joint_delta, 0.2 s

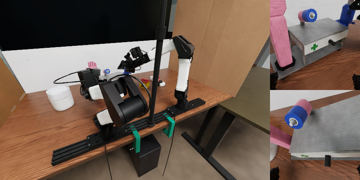R joints 29 95 64 1 -8 31, 422 9 216, 69 53 -50, 27 -82 -50, 84. L joints 16 42 15 12 41 10, 282 214 213, 87 -44 -21, -45 -90 0, 76. Camera -386 284 528, 77 -37 -51, -43 -90 0

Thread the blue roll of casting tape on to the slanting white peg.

R473342305607501282501
